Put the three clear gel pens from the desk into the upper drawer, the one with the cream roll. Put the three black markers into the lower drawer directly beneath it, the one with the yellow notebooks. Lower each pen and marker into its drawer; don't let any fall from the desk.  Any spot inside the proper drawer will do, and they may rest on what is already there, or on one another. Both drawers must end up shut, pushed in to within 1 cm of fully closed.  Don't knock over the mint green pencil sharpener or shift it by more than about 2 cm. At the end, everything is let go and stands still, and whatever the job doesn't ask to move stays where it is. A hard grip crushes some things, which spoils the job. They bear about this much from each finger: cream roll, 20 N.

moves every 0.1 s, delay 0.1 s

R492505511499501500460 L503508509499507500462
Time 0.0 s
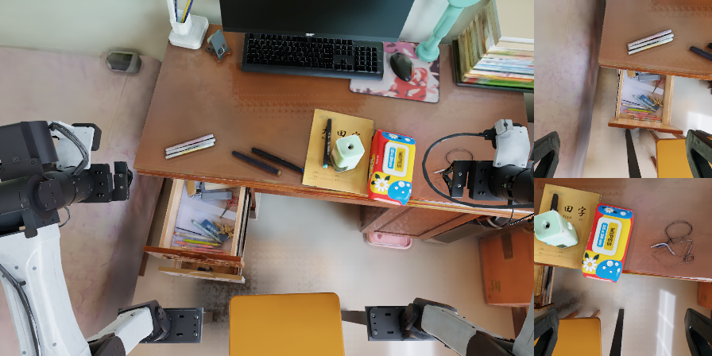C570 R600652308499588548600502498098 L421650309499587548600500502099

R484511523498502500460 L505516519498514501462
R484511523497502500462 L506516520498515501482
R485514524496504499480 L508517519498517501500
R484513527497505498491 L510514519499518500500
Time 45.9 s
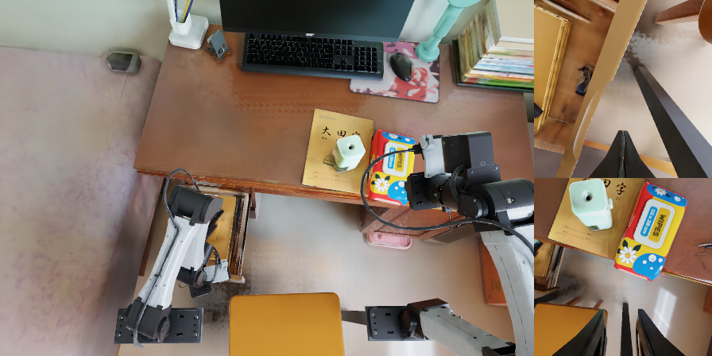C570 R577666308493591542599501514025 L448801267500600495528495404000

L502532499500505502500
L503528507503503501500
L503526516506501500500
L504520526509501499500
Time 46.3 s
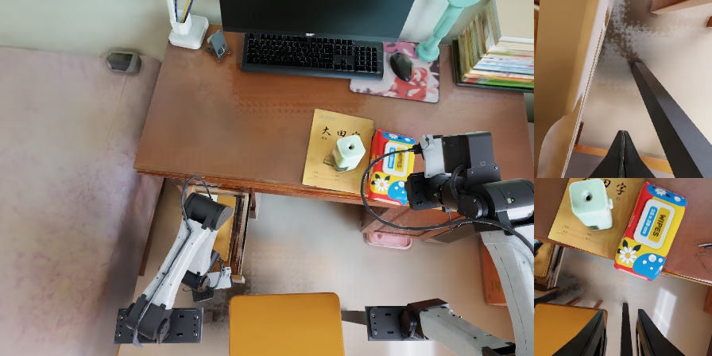C570 R577666308493591542599501514025 L449812267499600496524497403000

L503511530511501499500
L504505535512501499500
L505503545515500499500
L507503557518500498500
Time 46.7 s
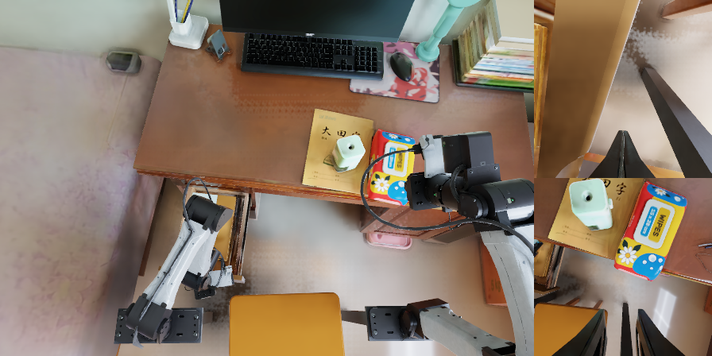C570 R577666308493591542599501514025 L449814270501600501523501403000

L508503569522499498500
L508503564520499499500
L508502569521499500500
L508501571522499500500
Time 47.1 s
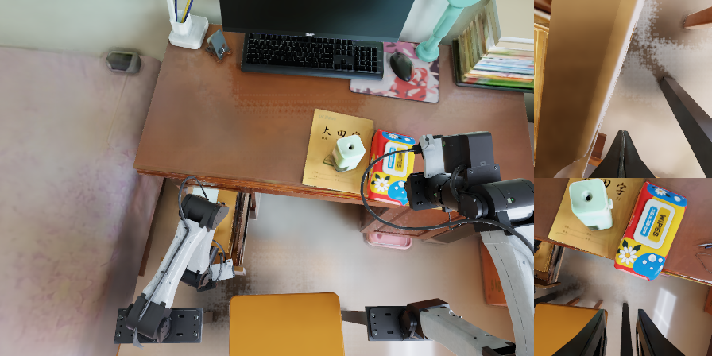C570 R577666308493591542599501514025 L450816280503599514523513404000

L506499559518500499500
L506499562519500499500
L507499564520500499500
L506499554517500500500
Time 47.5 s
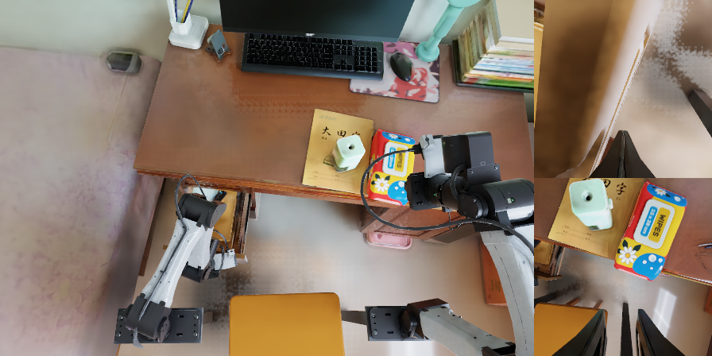C570 R577666308493591542599501514025 L452817292505596528523526406000

L506497559518499499500
L506496563519499499500
L505496555517499499500
L505494560518499499500
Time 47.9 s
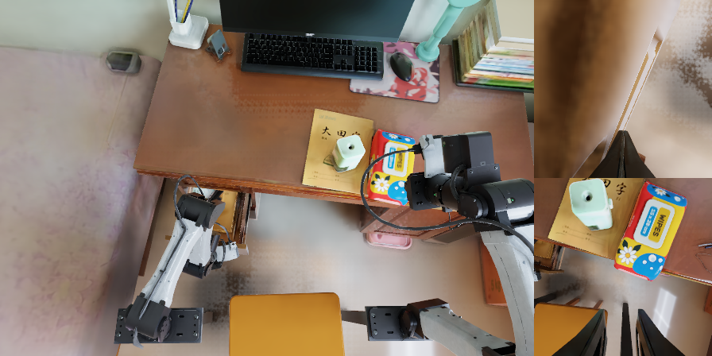C570 R577666308493591542599501514025 L454818302506592539523537410000

L506494566520499499500
L505493560518499499500
L506490565521499499500
L506489571522499498500
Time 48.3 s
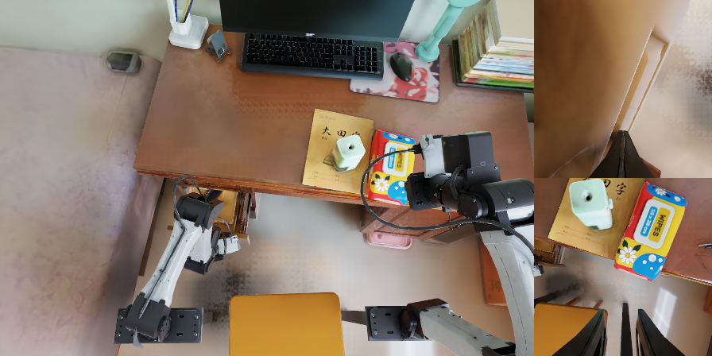C570 R577666308493591542599501514025 L455820311507587548524546414000

L505489562519499499500
L506487566520499499500
L506486570522499498500
L505486561519499498500
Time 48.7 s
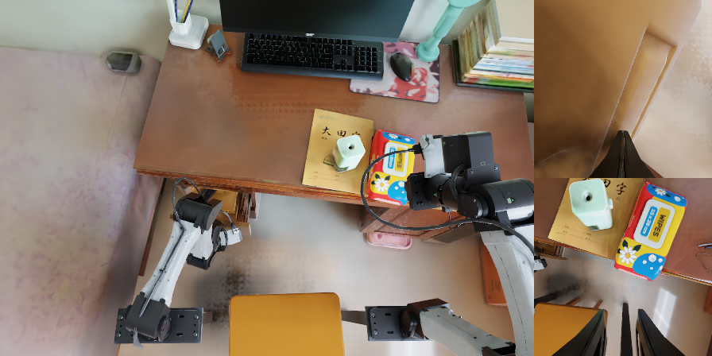C570 R577666308493591542599501514025 L456822323508580559525556421000

L505484562519498499500
L505484561517499499500
L504486560517499499500
L504484557515499499500
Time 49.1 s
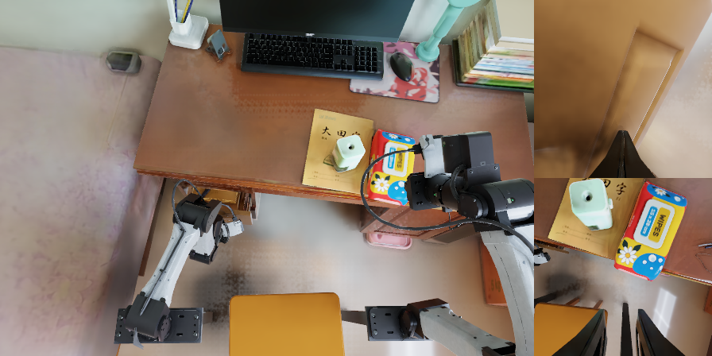C570 R577666308493591542599501514025 L458823333509573568526564428000

L503484551513499499500
L502484545511499499500
L502484540510499500500
L501484535508499500500
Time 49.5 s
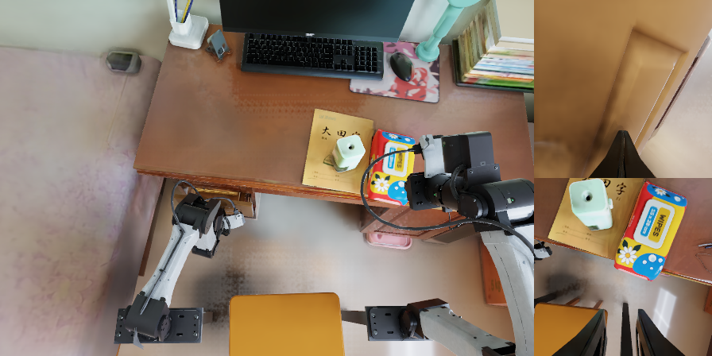C570 R577666308493591542599501514025 L458823340510569572526568432000

L501484534507499500500
L501484534507499500500
L502484536507499500500
L501483538508499499500
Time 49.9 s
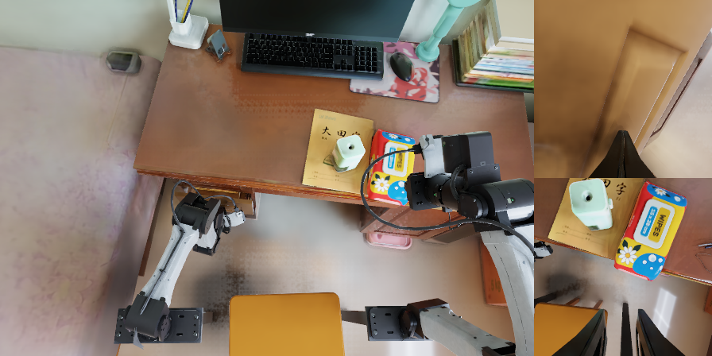C570 R577666308493591542599501514025 L459823342509569572526568431000

L501482537508499499500
L501482534508499499500
L500482531508499499500
L500482530508499500500
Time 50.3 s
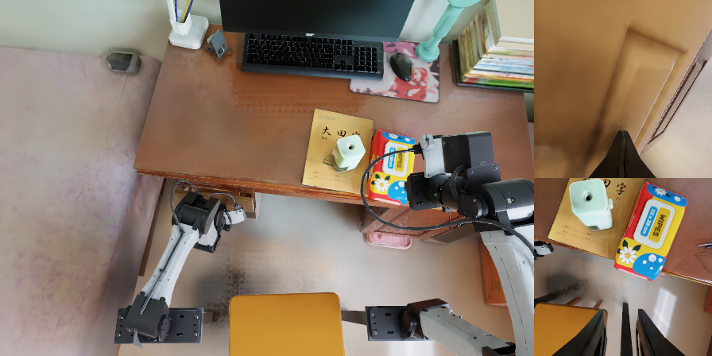C570 R577666308493591542599501514025 L459823344509569572526568431000

L500482529508499500500
L500482529508499499500
L500483527507499499500
L500484523506499499500
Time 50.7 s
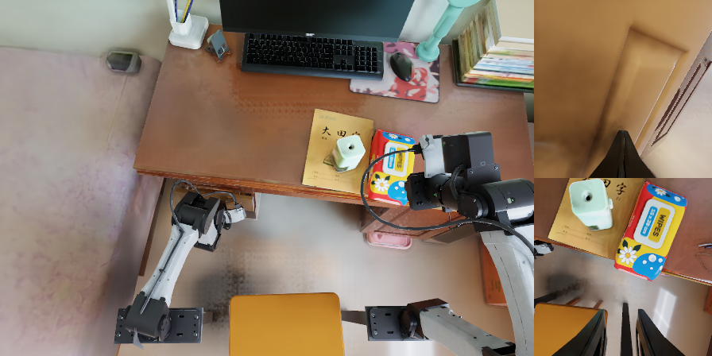C570 R577666308493591542599501514025 L459822347509567573527570433000

L501487517505500500500
L502490511
L502491508
L502491508
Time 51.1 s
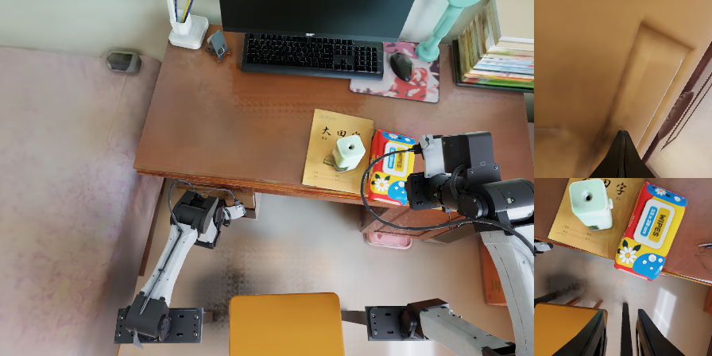C570 R577666308493591542599501514025 L458821349509566575526571435000

L502492508
L502492508
L502492508
L502492507
L502492507
L502492507
L502492507
L502492507
L502492507
L502492507
L502492507
L501486495500499499500
L499479482497499500500
L498474467492500501540
L496477452486500501540
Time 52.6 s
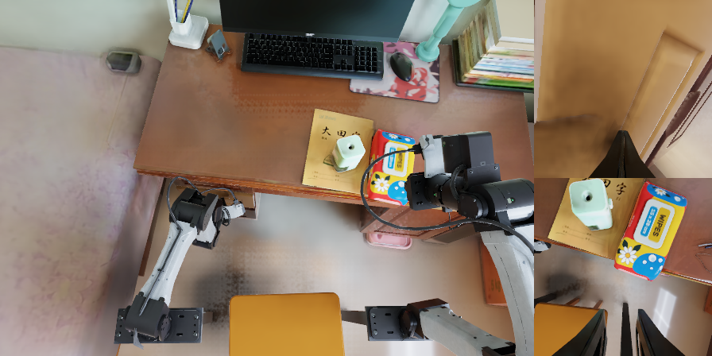C570 R577666308493591542599501514025 L458813348508565576526572436016

L496479443481500501540
L495479439477500502540
L495485429472500502532
L495488423470501502512
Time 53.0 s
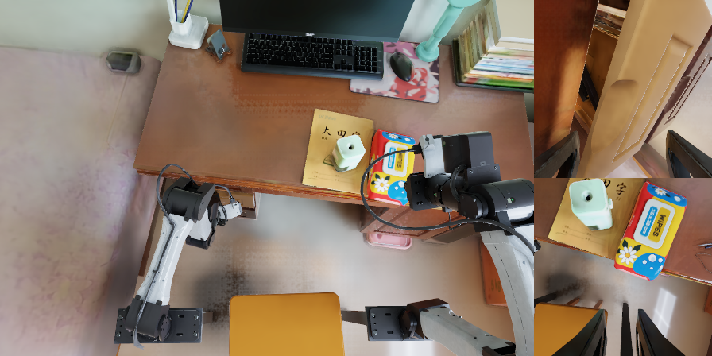C570 R577666308493591542599501514025 L456797339506574567526563427079

L497500437477501501500
L499510453484500500500
L499521457486501500500
L499524455485501501500
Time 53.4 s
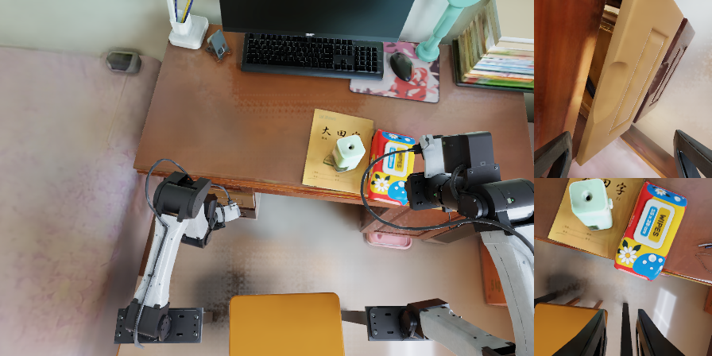C570 R577666308493591542599501514025 L455791335505579561526558423080

L499524457486501501500
L499523458486501501500
L499519466489501500500
L499515477493501500500
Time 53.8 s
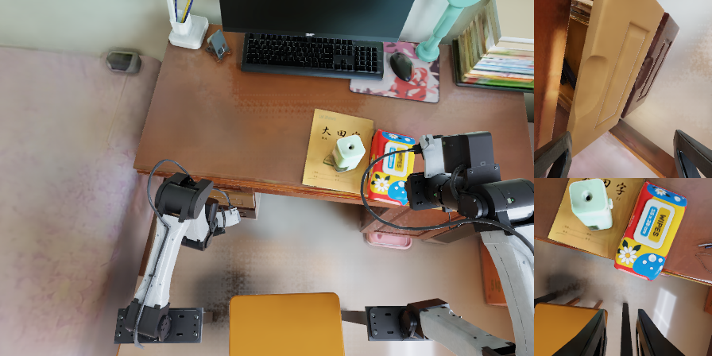C570 R577666308493591542599501514025 L455794328504584555525552418080

L499513483495501500500
L498511486496501500500
L499507491
L499503497
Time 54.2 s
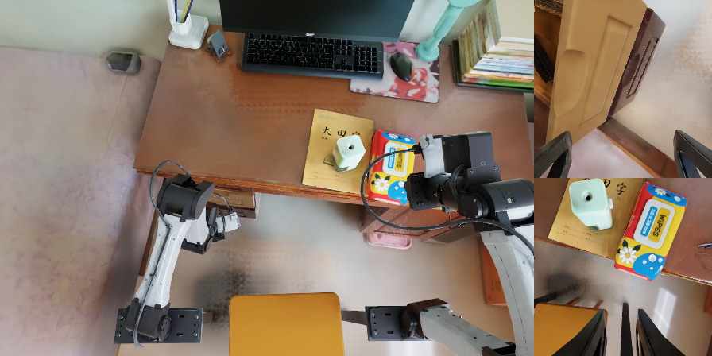C570 R577666308493591542599501514025 L455797324505586551525548416080

L499501500
L499500500
hold
hold
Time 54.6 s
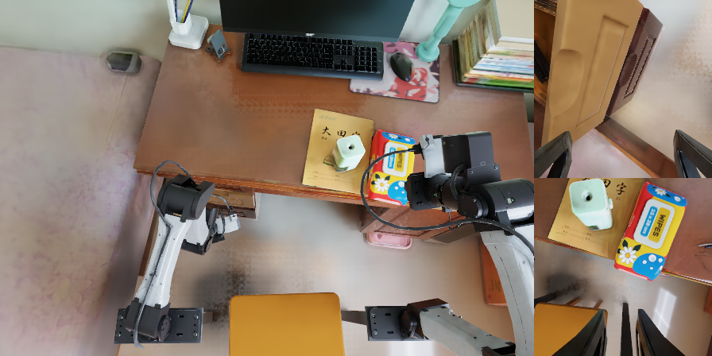C570 R577666308493591542599501514025 L455797324505586551525548416080

hold
hold
hold
hold
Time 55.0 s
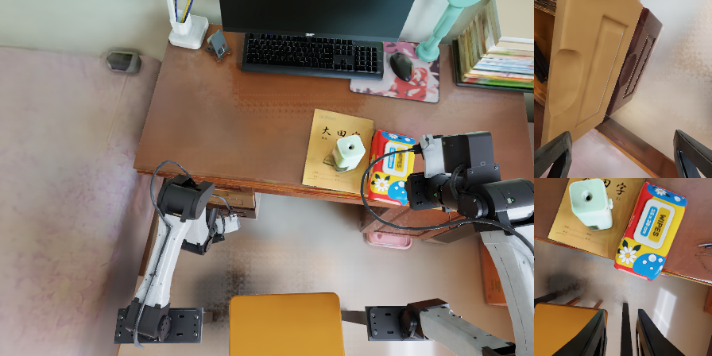C570 R577666308493591542599501514025 L455797324505586551525548416080

hold
hold
hold
hold
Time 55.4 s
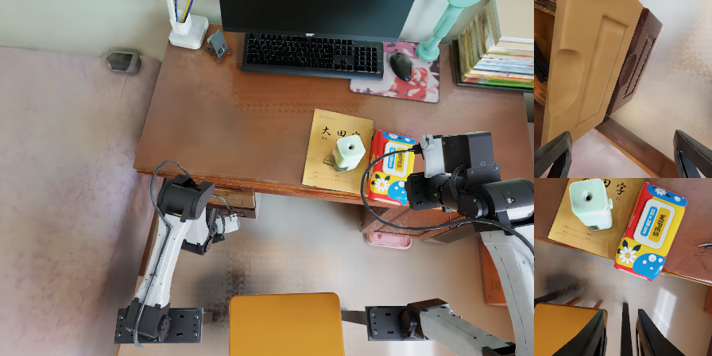C570 R577666308493591542599501514025 L455797324505586551525548416080

hold
hold
hold
hold
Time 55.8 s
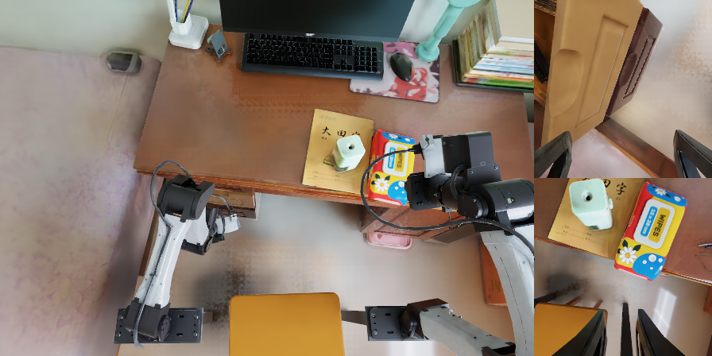C570 R577666308493591542599501514025 L455797324505586551525548416080

done
